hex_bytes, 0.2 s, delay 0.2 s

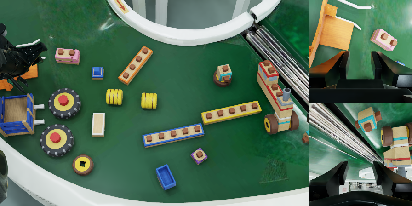R 427 912 421, -1 77 64, -100 -1 -1, 51. L -323 933 560, 16 87 47, 86 -36 36, 33. Camera 1019, 0 90 43, 100 0 0

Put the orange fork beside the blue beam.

8057F580080080080047A84973883187A8158F88BE
